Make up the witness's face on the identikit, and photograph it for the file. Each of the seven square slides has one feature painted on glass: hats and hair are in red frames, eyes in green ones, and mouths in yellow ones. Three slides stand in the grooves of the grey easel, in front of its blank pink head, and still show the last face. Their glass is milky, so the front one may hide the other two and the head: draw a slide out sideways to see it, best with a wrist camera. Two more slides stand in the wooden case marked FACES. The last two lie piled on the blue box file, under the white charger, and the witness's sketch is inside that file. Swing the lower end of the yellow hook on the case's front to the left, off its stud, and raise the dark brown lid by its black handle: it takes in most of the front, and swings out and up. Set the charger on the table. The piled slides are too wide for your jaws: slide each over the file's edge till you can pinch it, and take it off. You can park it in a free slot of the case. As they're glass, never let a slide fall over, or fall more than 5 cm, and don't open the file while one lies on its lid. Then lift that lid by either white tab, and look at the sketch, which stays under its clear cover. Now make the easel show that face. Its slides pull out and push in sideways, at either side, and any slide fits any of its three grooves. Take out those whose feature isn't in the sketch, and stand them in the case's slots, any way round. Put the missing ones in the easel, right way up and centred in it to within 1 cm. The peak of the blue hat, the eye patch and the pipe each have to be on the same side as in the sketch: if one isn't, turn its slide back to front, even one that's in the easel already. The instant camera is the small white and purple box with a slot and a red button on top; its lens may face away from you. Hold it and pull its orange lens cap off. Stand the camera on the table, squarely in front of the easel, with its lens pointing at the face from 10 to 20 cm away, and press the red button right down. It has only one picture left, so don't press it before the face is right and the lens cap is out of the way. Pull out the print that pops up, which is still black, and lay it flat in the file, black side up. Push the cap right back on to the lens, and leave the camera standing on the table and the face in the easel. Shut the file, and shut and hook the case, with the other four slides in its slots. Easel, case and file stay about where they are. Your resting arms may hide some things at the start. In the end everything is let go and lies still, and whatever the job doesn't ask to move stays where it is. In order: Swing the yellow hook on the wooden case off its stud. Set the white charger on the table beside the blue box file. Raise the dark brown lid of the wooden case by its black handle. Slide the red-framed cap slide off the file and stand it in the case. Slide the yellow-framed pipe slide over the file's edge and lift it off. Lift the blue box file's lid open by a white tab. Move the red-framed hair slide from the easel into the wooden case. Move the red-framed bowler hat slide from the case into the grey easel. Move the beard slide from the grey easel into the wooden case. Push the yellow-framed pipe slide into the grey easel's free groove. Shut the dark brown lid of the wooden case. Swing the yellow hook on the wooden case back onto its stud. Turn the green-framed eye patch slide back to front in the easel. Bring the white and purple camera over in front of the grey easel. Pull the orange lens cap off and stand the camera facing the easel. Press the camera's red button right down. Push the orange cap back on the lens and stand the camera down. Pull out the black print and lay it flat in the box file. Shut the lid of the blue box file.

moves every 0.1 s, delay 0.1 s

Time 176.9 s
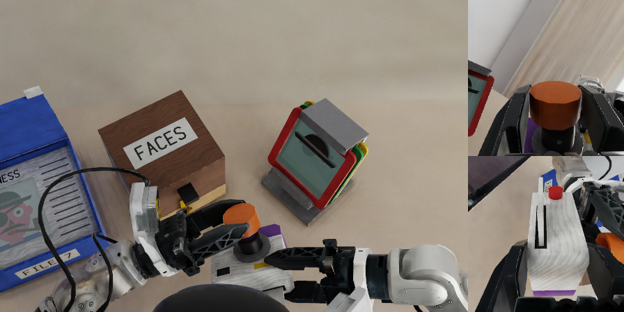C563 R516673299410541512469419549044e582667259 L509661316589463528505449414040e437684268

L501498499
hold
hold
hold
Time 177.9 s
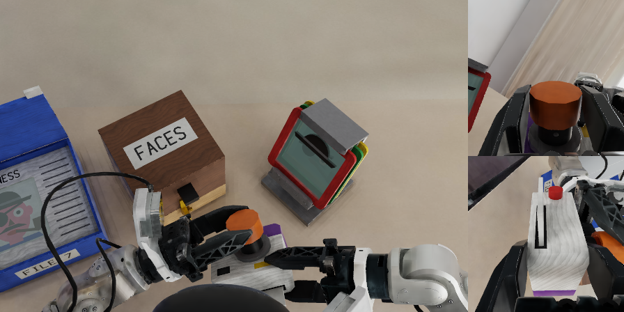C563 R516673299410542512469419549044e582667259 L510663314589462527504449414040e437685267

L503508495
L503509495
L504511494
L504511494
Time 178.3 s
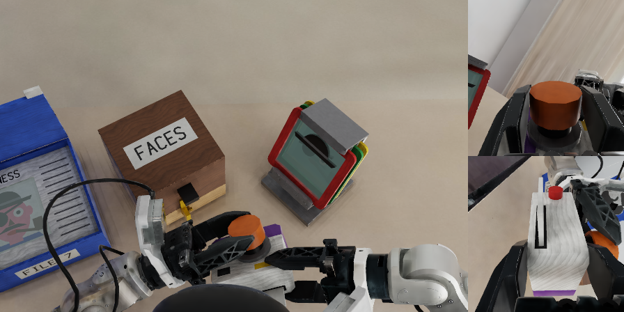C563 R516673299410542512468419549044e582667259 L510664313588461528505450414040e438686265

L505513493
R499499501 L506514492498502502490
L505511494
L503508496
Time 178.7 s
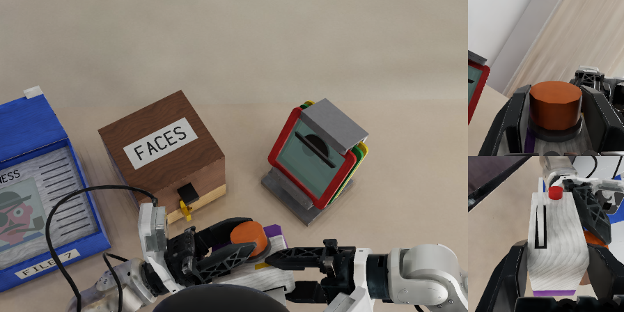C563 R516674299410543511468419549044e582667259 L511666312587461528505450414040e439687264

L503507496498501502490
L503507496498502502490
R499498501 L503507496498502502490
R499498501 L502502499498502501490
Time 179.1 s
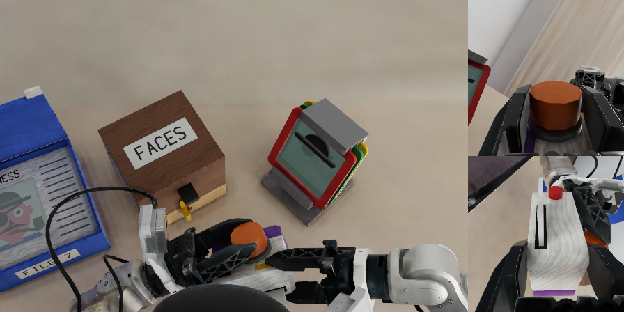C563 R516674299410543511467419549044e582667259 L511667312587461529506450414040e439687263

R499498501 L500498501
L500497502
L500499500
hold
hold
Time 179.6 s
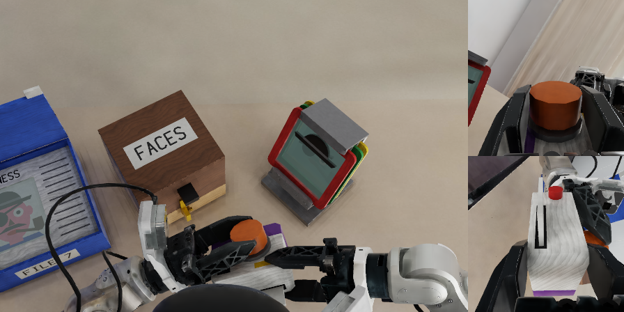C563 R516673299410542512469419549044e582667260 L511666312588461528505449414040e439687264

hold
L502504498
L503508496
L503507496
L502506497
L502504498
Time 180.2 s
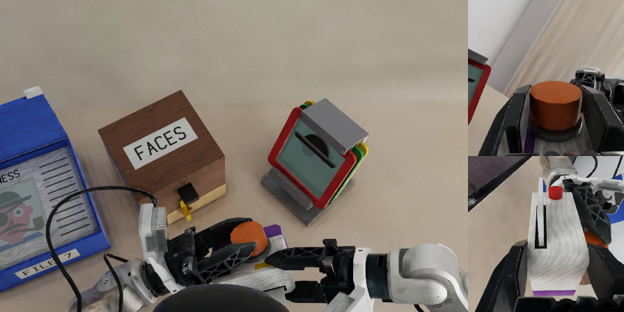C563 R516674299410543511468419549044e582667260 L511667312587461529505449414040e439687263

L502504498
L501502499499501501516
L501500501499501501516
L501500500499501501514
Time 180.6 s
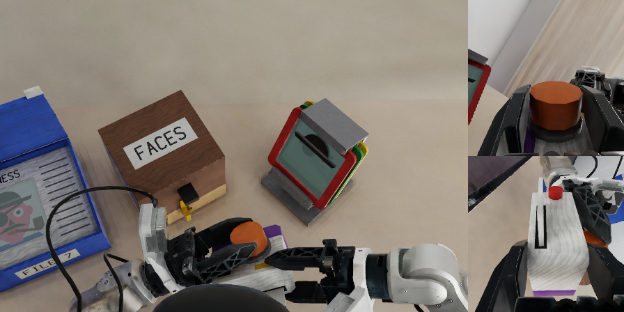C563 R516674299410543511468419549044e582667260 L511667312588461528505450414052e439687264

hold
L501502499
L501502499
L501502499
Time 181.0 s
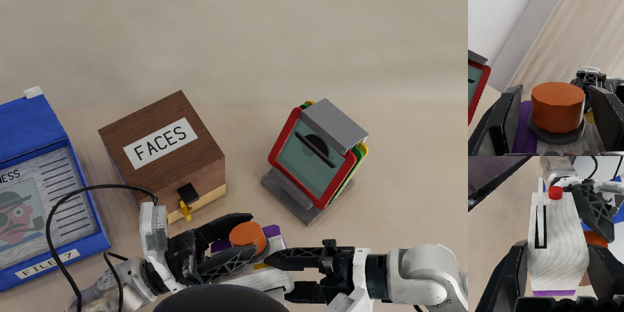C563 R516673299410542511468419549044e582667260 L511666312588461528505449414055e437686263

L480503497
L459504494
R499505505494507503490 L461501498502498505500
R499511509488513506490 L475495504504495507500
R498518512483519508490 L489493508507493511500
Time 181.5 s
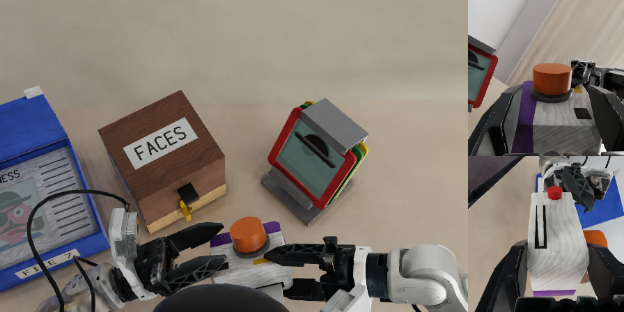C563 R515673301408536517480420557044e582669258 L501669310591468527508449414055e432680259

R499522512482520507490 L495493509508492512500
R498525509480519506490 L498495511509491514500
R498525508480519507490 L499498511509491515500
R497525506480519508490 L500502511510491516500
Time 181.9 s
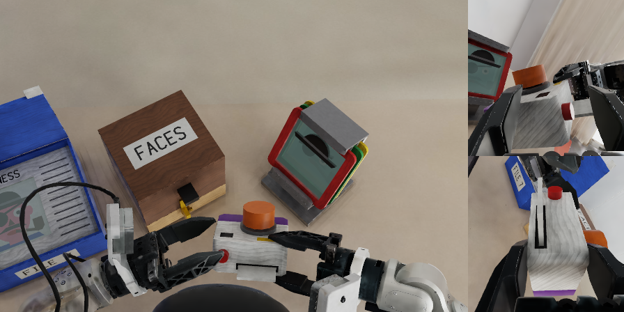C563 R515678308411527537511434574044e581673253 L501669312593482532522457412055e429676260

R497525505480519508490 L501504511510490516500
R497525504480519508490 L502506511510491516507
R496524502479519509490 L502507510509492516507
R496524501480518510490 L502510508509492515500
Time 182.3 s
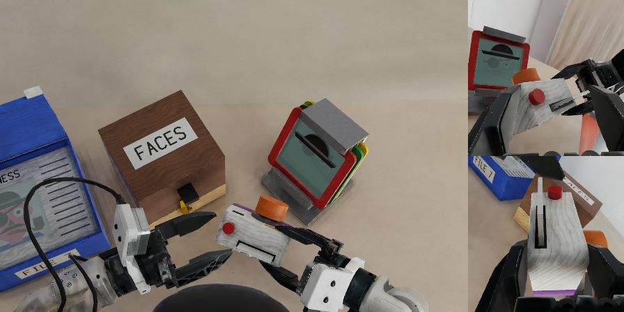C563 R516685314422525557543456579044e578678248 L502673314592498539537472411061e428675261

R495523500480518510490 L502511506508492515500
R494522499481518511490 L502511503508492515500
R493521497481517511490 L503511500508492516500
R493521496481517511490 L503512497509491517500
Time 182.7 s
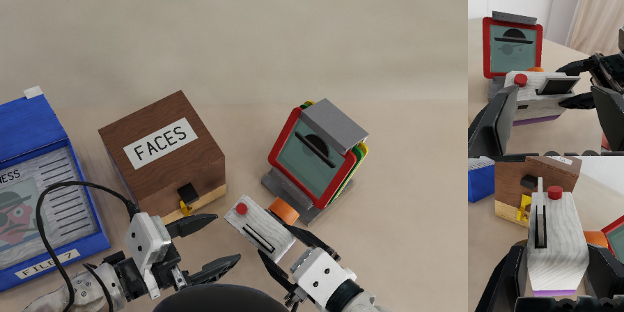C563 R518692318438528573571482568044e572684246 L504679314588513547548486413061e428674262

R493520496481517511490 L504512495509491517500
R491517494488509507490 L502506497507494511500
R490513491495500503490 L500500500505497504500
R490511491499494501490e503497497 L499496504503498500500
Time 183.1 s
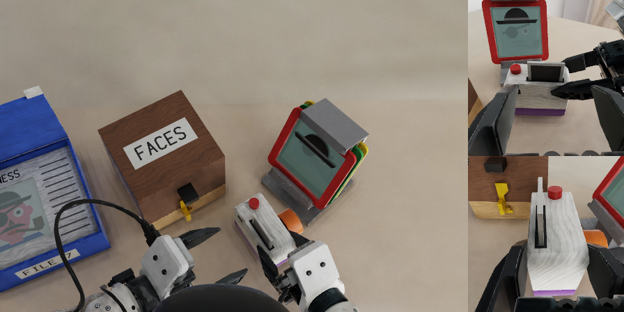C563 R519699319450536579585500553044e567689244 L505683311582523553554500416061e429674263

R489508492501494501490e504497497 L499494504503498498500
R488503492502493501490 L499494504502498498500
R488500491501493501490 L499494504502499498500e498496502
R489500490501493500515 L500494504502499498500
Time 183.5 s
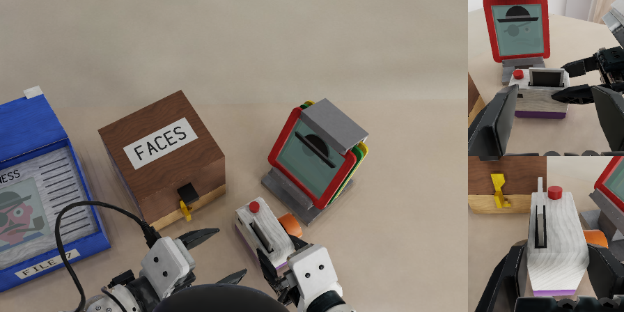C563 R519701320451534580585501552044e567688244 L505683312581523554555501416061e429674263

R489500490501493500515 L500497502
R489500490501493500513
R490503490499493499500
R493502492499495499500
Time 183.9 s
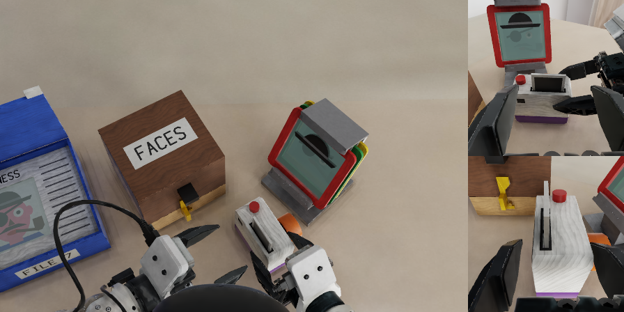C563 R517701319448533579583500555058e567688244 L505682312581521554555501417061e428674263

R495501495499497500500
R496501496
R502511493
R506521489
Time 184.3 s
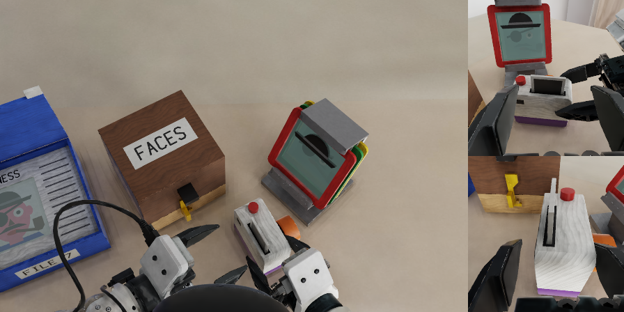C563 R516701317446534577582501557058e567688242 L505682312581521554556501417061e429674264

R507529491 L503508503
R505529495 L505517505
R503519499 L507523506
R502509500 L508525506
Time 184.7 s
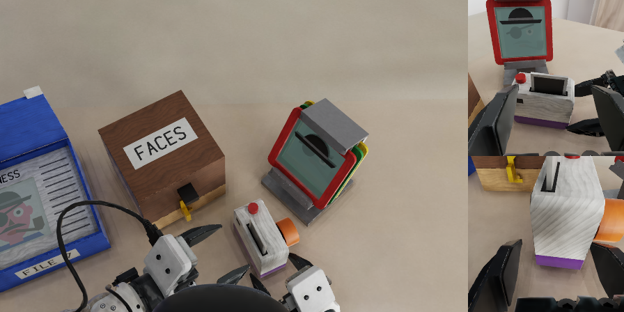C563 R518711314446534577582501558058e566688239 L506686314581521555556500417061e430677264

R501501501501501500460 L506517503
R500500501500501500460 L503508501
R500500501500501501460
R500500500500501501460
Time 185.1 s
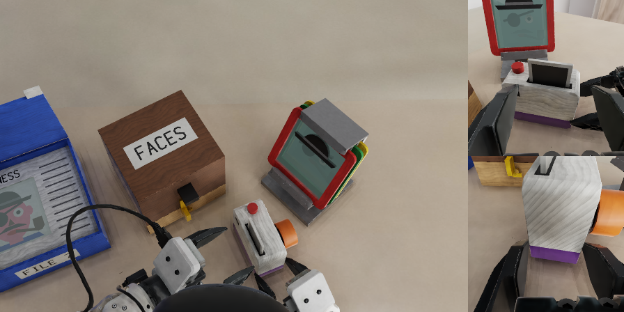C563 R518712314446534577582500558045e566688238 L507691315581522555556501417061e432680263

R500500500500501501460
hold
hold
hold
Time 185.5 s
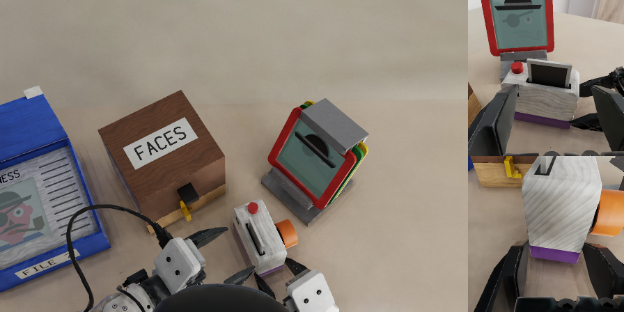C563 R518711314446534577582501557045e566688238 L508691315581522555556501417061e432680263

hold
R500500500500500500537
R500500500500500500537
R500500500500500500531
R501500500500500500511
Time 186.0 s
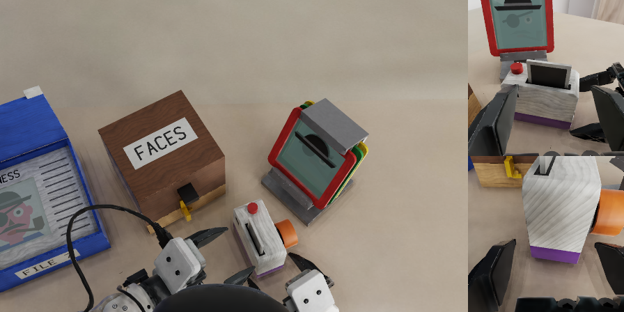C563 R518711314446534577582501557079e566688238 L508691315581521555556501417061e432680263

hold
hold
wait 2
R503498502500505499500 L500500503500505500500
R506496503500509499500 L501500506500509500500
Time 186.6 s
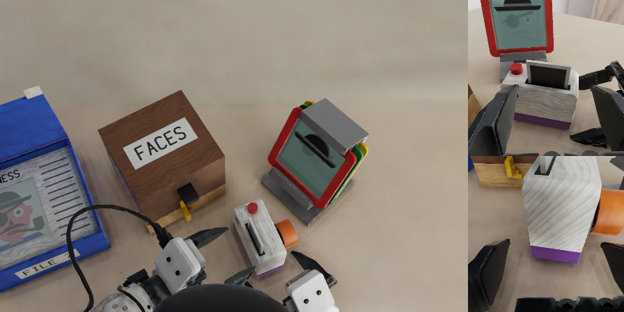C563 R518712314447534578583501556080e565688238 L508690314582521553554501416061e432680264

R506495503500510500500 L500501508499509500500
R506495503500510500500 L499503508499509500500
R507495503500511500500 L499503508499510501500
R507494502500510500500 L498502509499509501500
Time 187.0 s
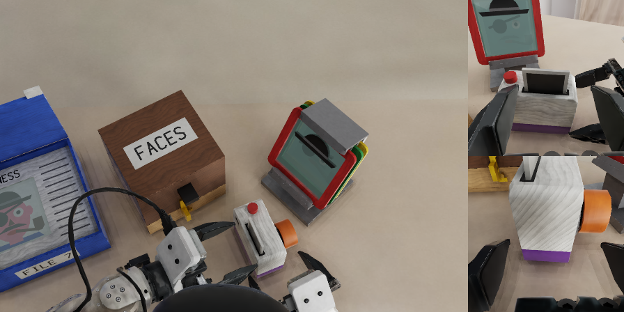C563 R521710315457534584589502545080e564689236 L510690316589521541542502409061e433679267

R504496501500506499500 L497501507499505500500
R501498501 L496502505
L497500503
L497499503
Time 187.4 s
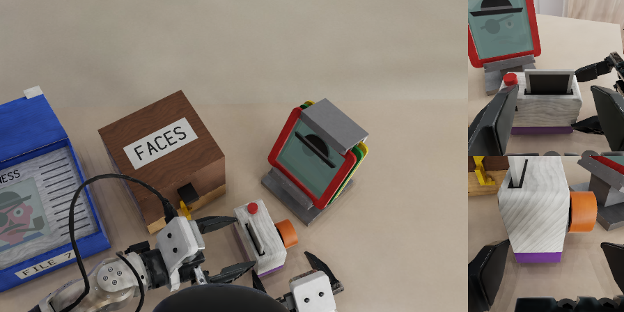C563 R522710315462535586592501540080e562689235 L510691317591521536537501407061e433678270

R499498500 L497500503
R499498500 L497499503
R499498500 L498500502
L499500502
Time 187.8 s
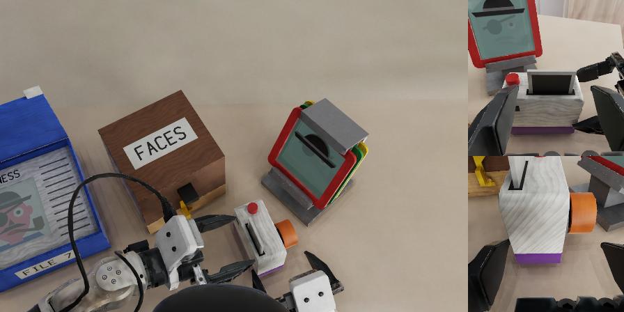C563 R522709315462534586592501540080e562689235 L509690318591521537537501407061e433678270

hold
hold
hold
hold
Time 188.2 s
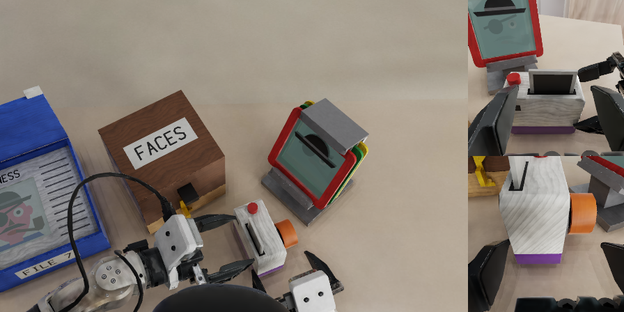C563 R522709315462534586592501540080e562689236 L509691318591521537538501407061e433678270

R498500504 L502501501
R496500509 L505502503
R494501511 L508503504
R495504510 L509504503
R495504510 L508504503
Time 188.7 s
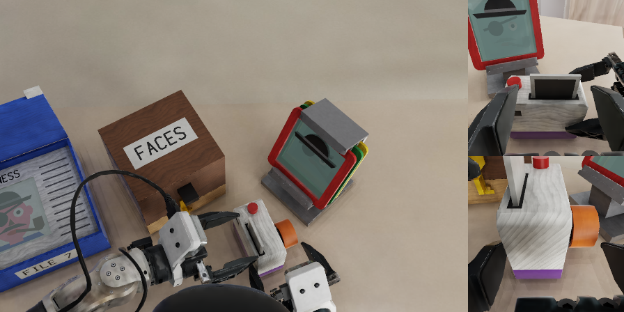C563 R520708319462533587592500540080e561691239 L511691319591520537538500407061e434679271

R495504510 L508504503
R495504510 L508504503
R495504510 L508504503
R497504507 L506503502
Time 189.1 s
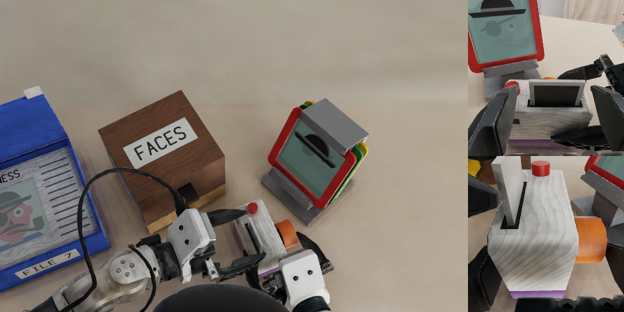C563 R518708323462533587592500540080e560693243 L514692321591521537538500407061e436681273

R499504503 L503502501
R500503500 L502502499
L502501499
R500501500500500501460 L502500499
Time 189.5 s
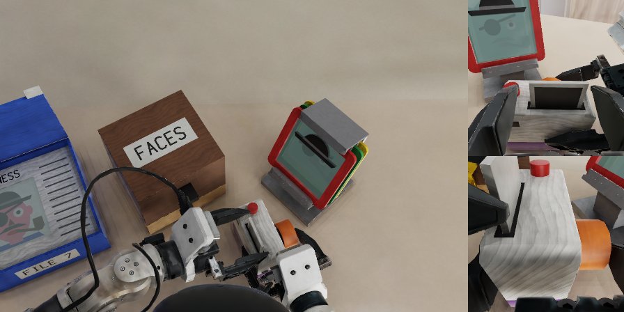C563 R518709324463534586592500540080e559693244 L514692321590521537538500407061e437681274

R500501500500500501460
R500500500500500500460
R500500500500500500460
R500500500500500500460
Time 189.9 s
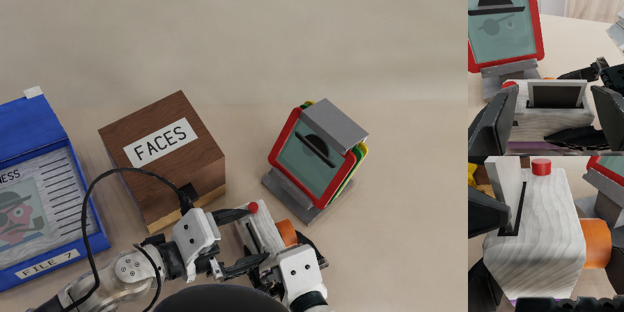C563 R518709324462534586592500540072e559693244 L514692321591521537538500407061e437681274

L501500500500500500460
L500500500500500500460
L500500500500500500460
L500500500500500500460
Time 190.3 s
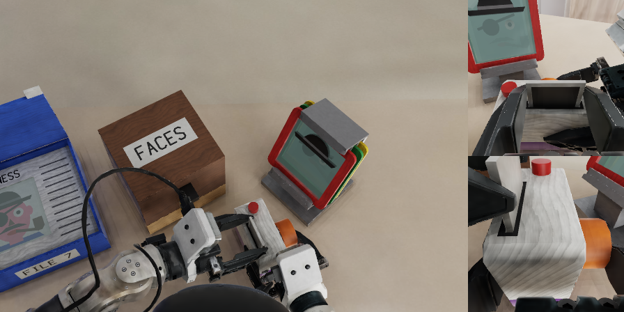C563 R518709324462534586592500540072e559693244 L514692321591521537538500407045e437681274

L500500500500500500460
L500500500500500500460
L500492500
L500485500
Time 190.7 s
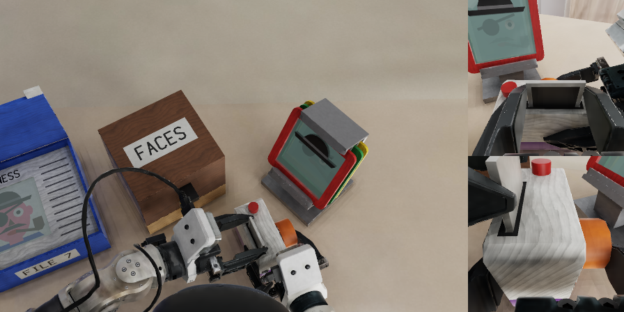C563 R518709324462534586592500540072e559693244 L515692321590522537538501407045e437681274

L500480500
L499481500
L499484500
L499490500
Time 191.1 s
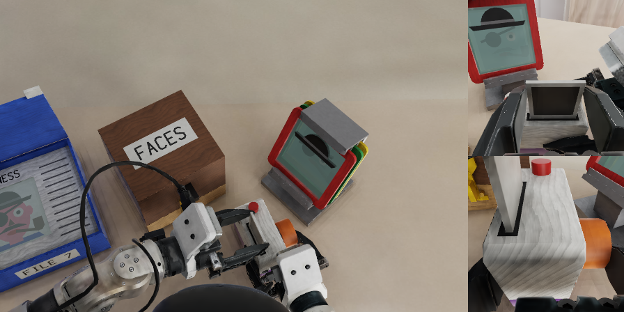C563 R518709324462534586592500540072e559693244 L515686321591521537537501407045e436679276

L499493500
L499492501
L499491501
L499491501
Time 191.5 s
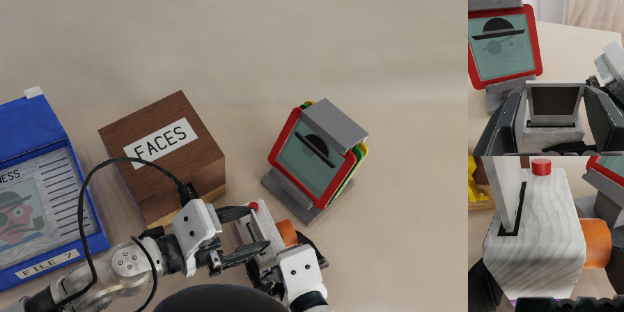C563 R518709324462534586592500540072e559693244 L515683320591521536537501407045e436678277

L498492501
L498494501
L498497501
L499499502
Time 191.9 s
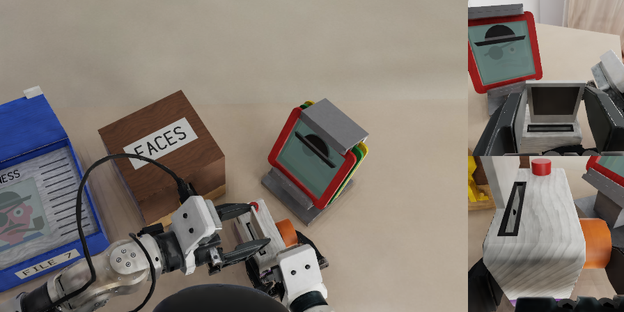C563 R518709324462534586592500540072e559693244 L515682320591521536537501407045e436677277

L499499502
L498499502
L498500502
L498500502
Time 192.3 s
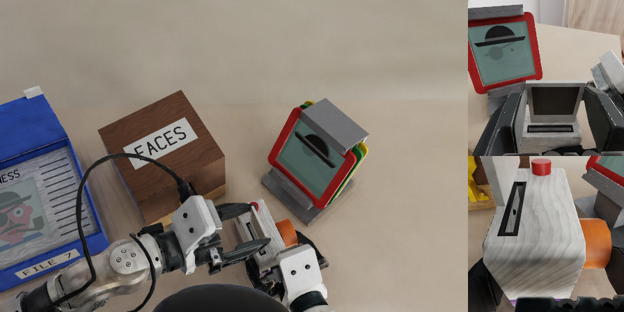C563 R518709324462534586592500540072e559693244 L515681320591521537537501407045e436677277

L499500501
hold
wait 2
R500500500500500500514 L483496498496502507490
R500500500500500500510 L466491496492504513490
